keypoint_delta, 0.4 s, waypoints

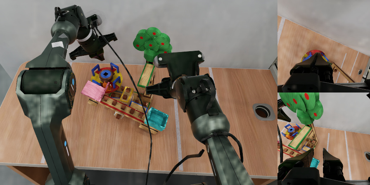R 96 510 389, -7 77 64, 99 0 11, 25. L -136 575 571, 23 94 26, 91 -30 28, 0. Camera 712, 0 81 58, 100 0 0

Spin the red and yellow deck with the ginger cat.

R500500500504500500495500499 L505504502500501497500501497
